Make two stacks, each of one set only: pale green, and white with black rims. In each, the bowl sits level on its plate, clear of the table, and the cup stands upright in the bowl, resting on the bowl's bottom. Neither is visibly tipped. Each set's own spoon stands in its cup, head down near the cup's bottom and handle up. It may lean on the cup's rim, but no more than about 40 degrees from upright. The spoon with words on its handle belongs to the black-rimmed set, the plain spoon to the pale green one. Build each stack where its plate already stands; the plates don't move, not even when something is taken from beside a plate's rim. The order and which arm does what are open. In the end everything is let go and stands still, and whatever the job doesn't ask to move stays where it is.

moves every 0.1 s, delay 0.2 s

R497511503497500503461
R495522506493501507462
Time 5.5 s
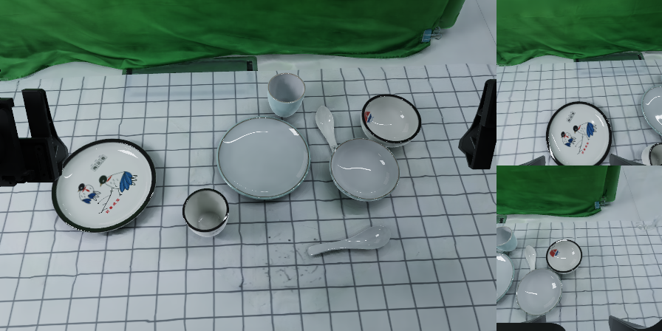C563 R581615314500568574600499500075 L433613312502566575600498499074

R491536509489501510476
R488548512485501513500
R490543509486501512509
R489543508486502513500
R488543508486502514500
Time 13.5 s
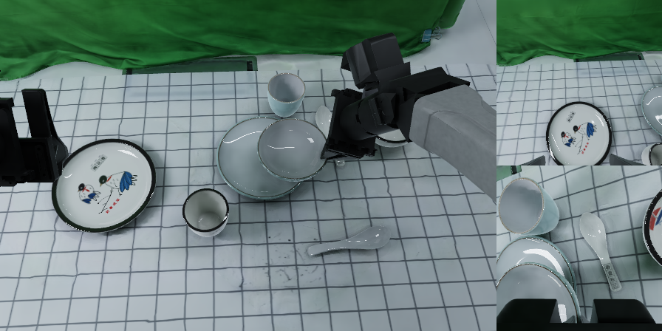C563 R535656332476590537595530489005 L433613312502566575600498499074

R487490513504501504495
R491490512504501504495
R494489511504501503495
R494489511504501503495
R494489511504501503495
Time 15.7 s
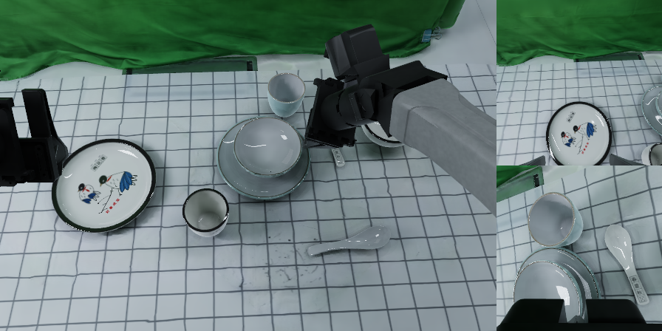C563 R525654337472586542593535490000 L433613312502566575600498499074

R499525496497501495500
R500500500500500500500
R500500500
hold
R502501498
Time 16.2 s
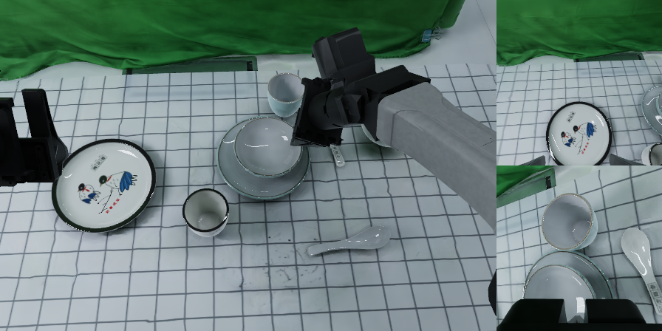C563 R521655339470584544592538492000 L433613312502566575600498499074

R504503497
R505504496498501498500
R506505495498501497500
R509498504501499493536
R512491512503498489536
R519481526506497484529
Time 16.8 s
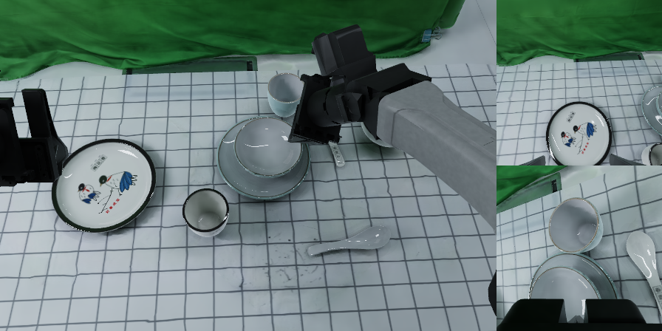C563 R520654340468583545592539492003 L433613312502566575600498499074

R525480533507496479508
R529491531505495477500
R529504522501495477500
R530515514498496478500
R529520507495498481500
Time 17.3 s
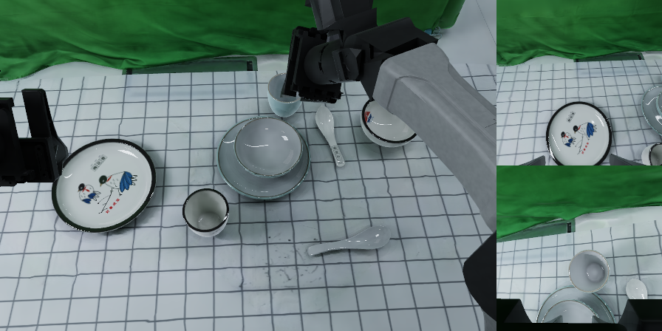C563 R521640355475577558596529503035 L433613312502566575600498499074

R526521504495498483500
R523520503496499485500
R520518503497499487500
R518518503497499489500
R517517504497499490500
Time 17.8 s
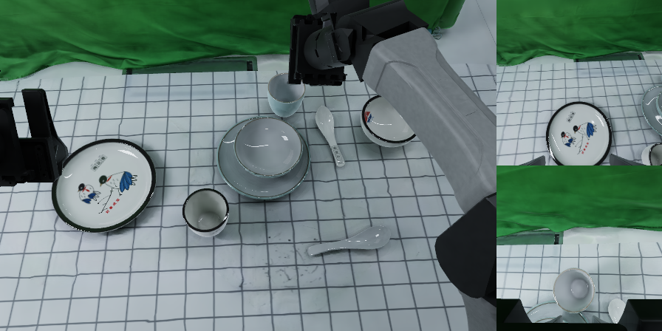C563 R525641361484578560599515507035 L433613312502566575600498499074

R517517504497499490500
R517516504497500490500
R517516502497500491500
R515516500496500492500
R514515497495501493500
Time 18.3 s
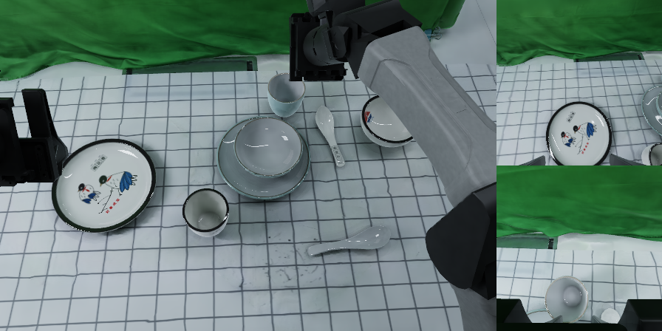C563 R527642365487577562599509509035 L433613312502566575600498499074

R513515497495501494500
R513516495495501494500
R513516494495501494500
R513516494495501494500
R511515494495501495500
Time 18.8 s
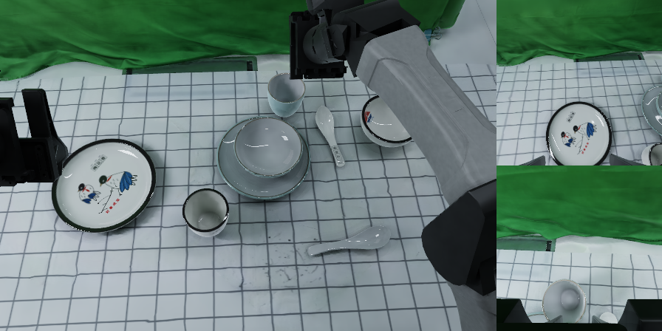C563 R527642366489577563599507510035 L433613312502566575600498499074

R509515495495501496500
R505512495496500498500
R502508496
R499502498
R498497501
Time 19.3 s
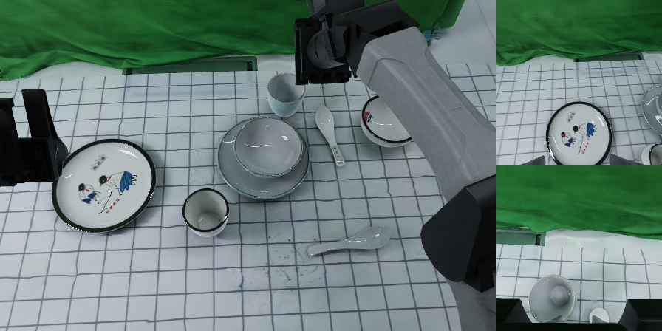C563 R531646365493580560600502508035 L433613312502566575600498499074

R497494502
R497494502
R497494502
R497494502
R497494502
R498495502
R498495502
R498495502
R498495502
R498495502
R499495501
R499496501
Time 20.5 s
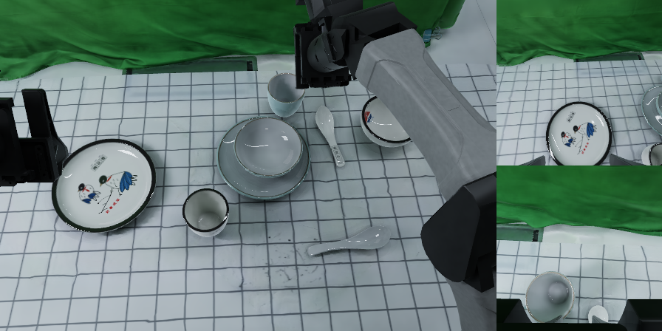C563 R531647364493581559600502508035 L433613312502566575600498499074

R499496501
R500496500
R500496500
R499504503
R498512506
R498522510
R498533513
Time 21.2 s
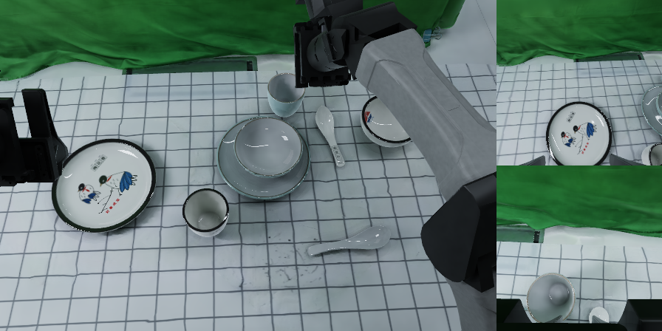C563 R531646365493580560600503509035 L433613312502566575600498499074

R499541512
R500548510496500498500
R502545507495500498500
R503538505495500498500
R503529503496500498492
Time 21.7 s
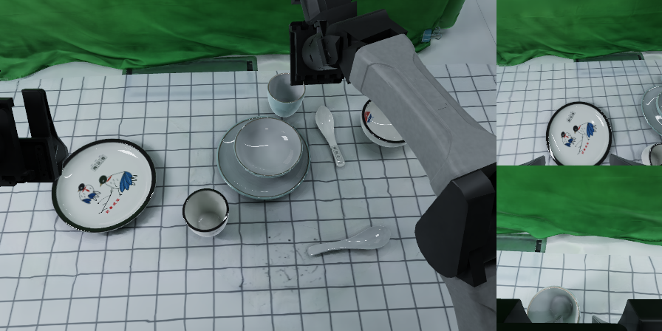C563 R529651369491578562600504509035 L433613312502566575600498499074

R504523503497500499492
R504518503
R504517503498500499506
R505518501497500498500
R504518501497500498500
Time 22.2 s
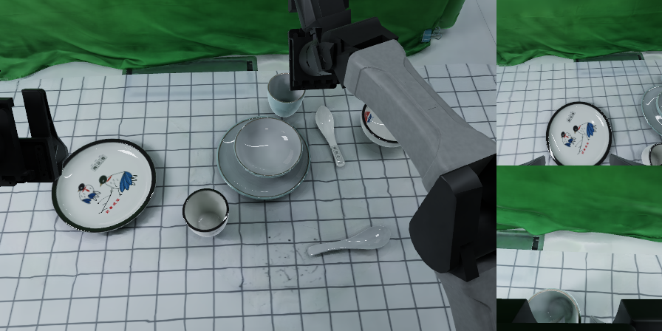C563 R528654370491578562600504509028 L433613312502566575600498499074

R504517500497500498500
R503514500
R502506500499500499492
R501499500500500500492
R500497500
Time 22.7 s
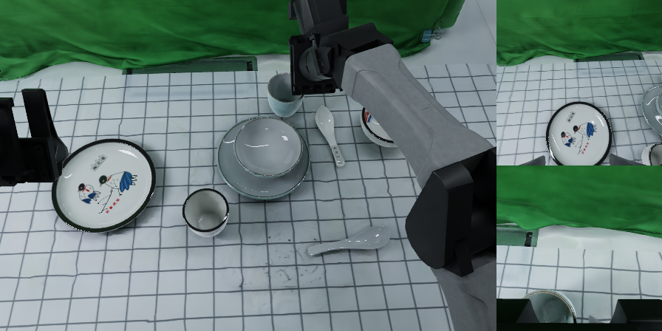C563 R529659370492580559600503509025 L433613312502566575600498499074

R500497500
R500497500
R500497500
R500497500
R500497500
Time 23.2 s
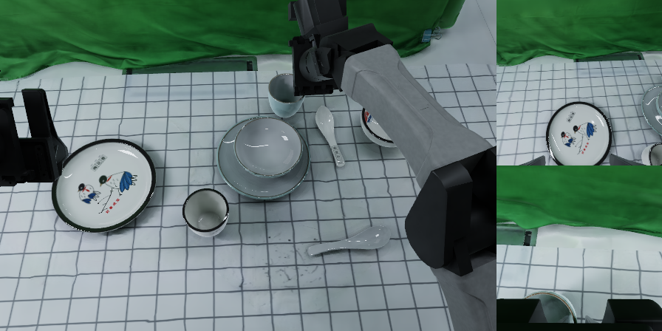C563 R529660370492580559600503509019 L433613312502566575600498499074

R500497500500500500481
R500497500500500500481
R500497500500500500493
R500499499500500500495
R500500499500500500495
R500500499500500500495
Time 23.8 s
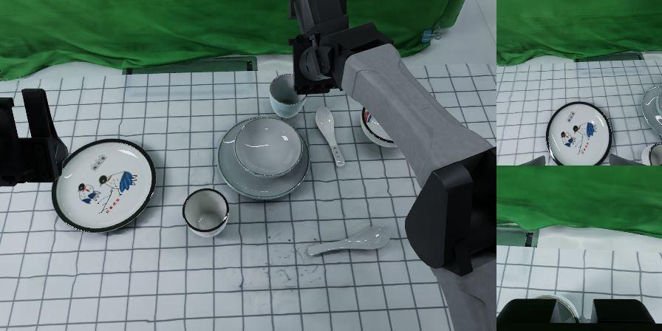C563 R529659370492580559600503509005 L433613312502566575600498499074

R500491498
R500483498
R500469498503500501495
R499458500507500502495
R498449497508500503495
R497433494510500503495
R493422485511500503495
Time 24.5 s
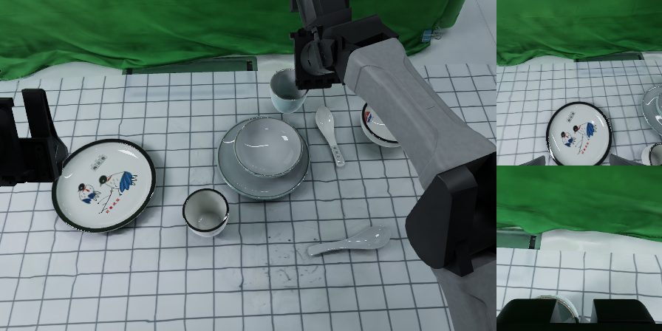C563 R529655370492579560600503509005 L433613312502566575600498499074

R489417477510500504495
R487436467504501502495
R481462457497500500495
R479487454491500498495
R481507453490500497495
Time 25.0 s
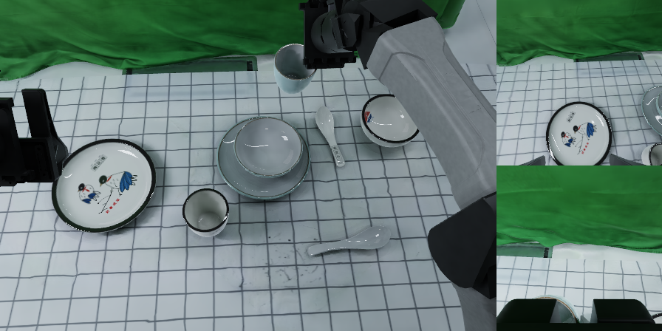C563 R529633365490574566599505509005 L433613312502566575600498499074

R486513456492502498495
R492511462496502499495
R491499475502503501495
R489489487507502503495
R487484494509502504495
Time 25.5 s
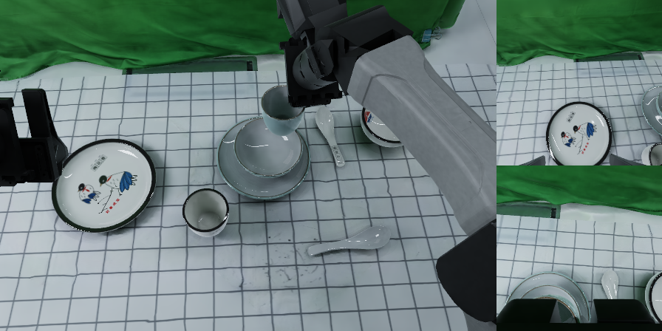C563 R524641347494584553599500510005 L433613312502566575600498499074

R488484495509502504495
R489487496508502504495
R490489495507501504495
R490490495506501503495
R490490495506501503495
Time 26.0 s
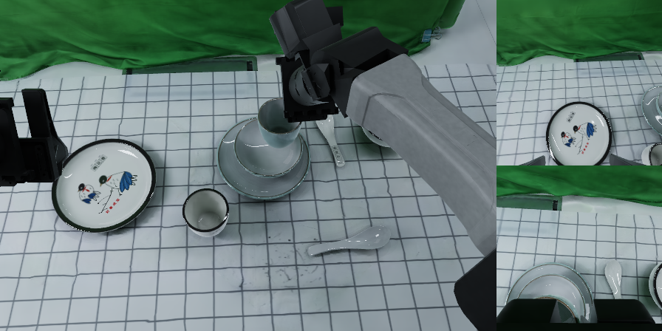C563 R523642343495583555600500509005 L433613312502566575600498499074

R490489495506501503495
R491487496506501503495
R492485498506501503495
R493484500506501504495
R494484500506501503495
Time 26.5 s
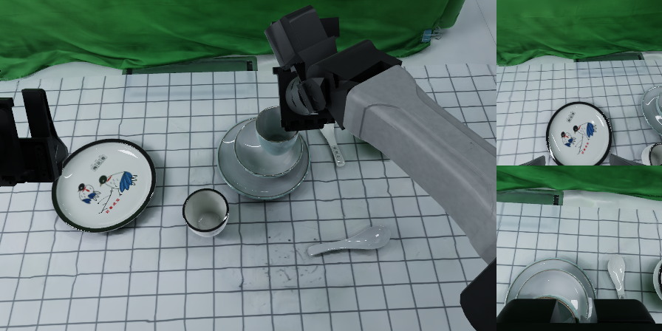C563 R522644341495583555600500509005 L433613312502566575600498499074

R494485500505500503495
R494486500504500503495
R495491501503500502495
R498497500
R500502500
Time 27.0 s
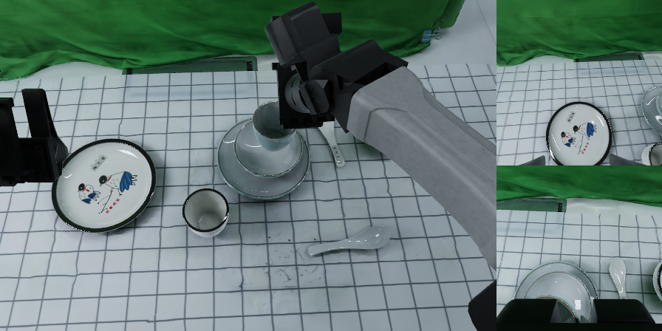C563 R520640341493581559600502509005 L433613312502566575600498499074

R501504499
R501504499
R501504499
R501504499
R501504499
R501504499
R501503499
R501503499
R501502500
R501502500
R501502500
R501502500
R501502500
R501502500
R500502500
R501502500
R502513501
R502523502499500500495
R501523502
R498522504
R495517508501500502495
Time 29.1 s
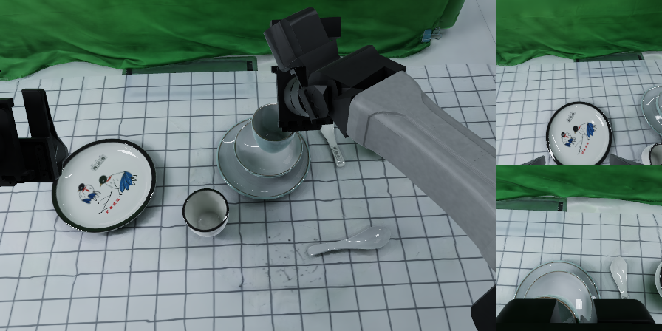C563 R521643340494581558600502508005 L433613312502566575600498499074

R495517510
R496519509
R497518507
R497516506
R497514507
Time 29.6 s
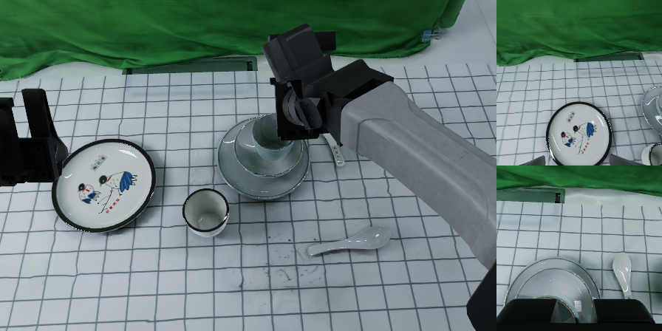C563 R521649340494582557600501508005 L433613312502566575600498499074

R497513507
R497514507
R497513506
R498511506
R498508505
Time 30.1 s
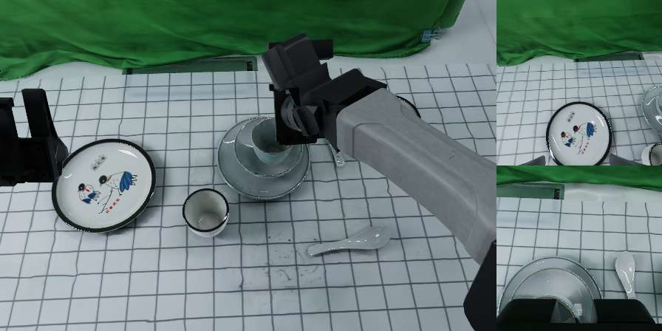C563 R520653340494582557600501508005 L433613312502566575600498499074

R498506505
R498505505
R498506504
R499505504
R500504502
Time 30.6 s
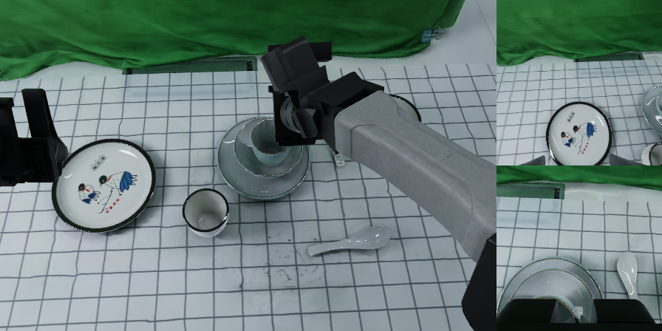C563 R520654341493581558600502509005 L433613312502566575600498499074

R501502502
hold
hold
hold
hold
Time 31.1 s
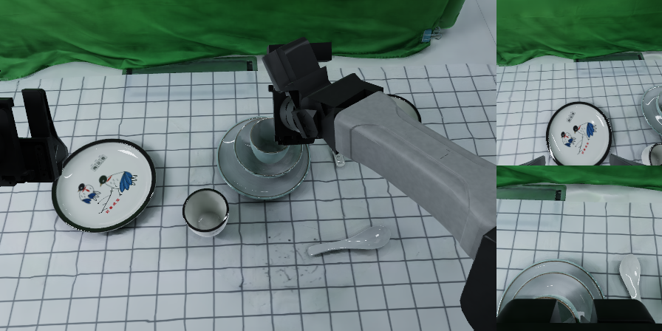C563 R519655342492581558600504509005 L433613312502566575600498499074

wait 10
R500501499499500499522
R500501499499500499522
R500501499499500499520
R500498499
R500494500
R500493500
R498485498
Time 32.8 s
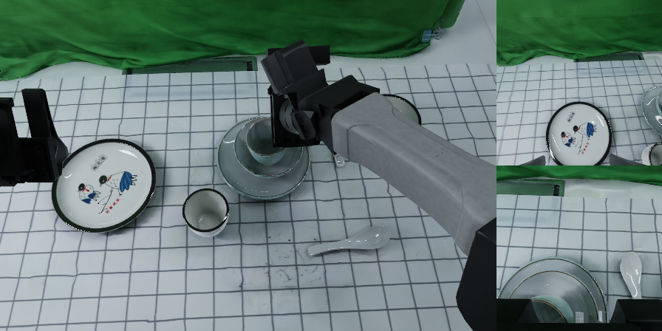C563 R520657342493582557600503509026 L433613312502566575600498499074

R497477495
R498463492501498499500
R499453489500497498500
R512444491498496496500
R524439494497494494500
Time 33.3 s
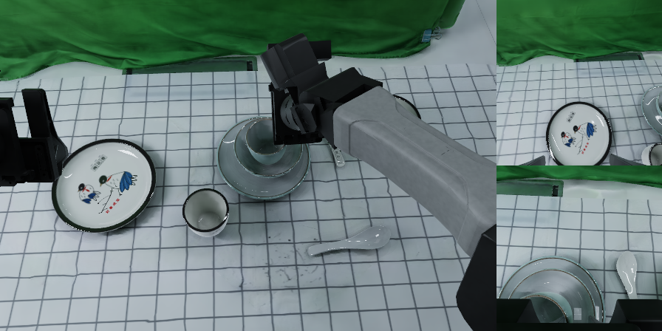C563 R520653341495583555600501508026 L433613312502566575600498499074

R537456496495493493509
R547477496493493492509
R550497495491493491505
R546508494491492491500
R539510498493491493500
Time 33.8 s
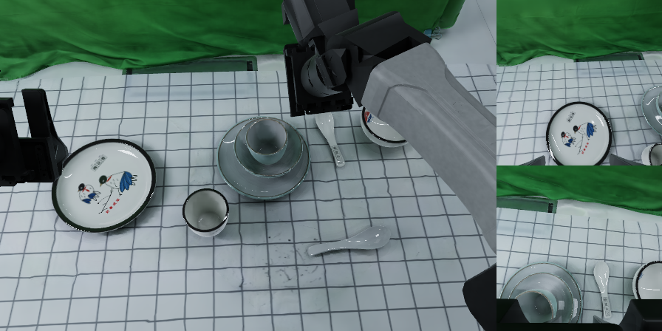C563 R530637343498584554599495512037 L433613312502566575600498499074

R532513500494490494500
R531519500494491494500
R529522500494491495500
R525523500494492495500
R518520503496493497500
